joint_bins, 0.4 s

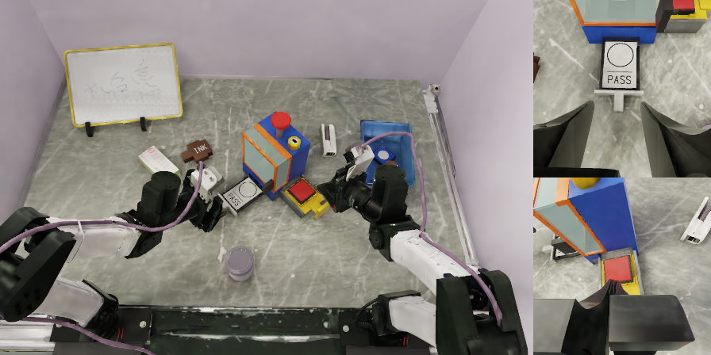R joints 9 66 20 24 -28 2, 304 -174 117, 74 59 -33, 55 -81 -21, 0. L joints -34 82 22 33 13 8, 278 78 70, 61 -67 -42, -75 -66 -1, 59. Camera -175 -14 938, 52 -3 -86, 1 -100 4

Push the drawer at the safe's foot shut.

128 128 128 128 128 128 0 135 142 104 175 139 127 89
